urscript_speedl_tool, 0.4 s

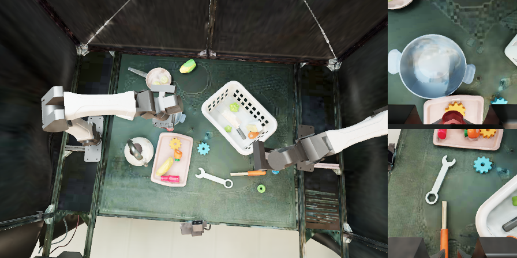R 252 904 57, -55 83 -11, -3 11 99, 18. L -103 925 205, 21 97 12, 97 -19 -14, 26. Camera 1030, 0 98 21, 100 0 0

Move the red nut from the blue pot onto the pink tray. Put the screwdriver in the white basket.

speedl(in_tool([-0.061, -0.031, 0.058, 0.08, 0.08, -0.06]), a=5) # right
rq_move(89) # right
speedl(in_tool([-0.161, -0.015, 0.082, 0.16, -0.16, 0.64]), a=5) # left
rq_move(243) # left
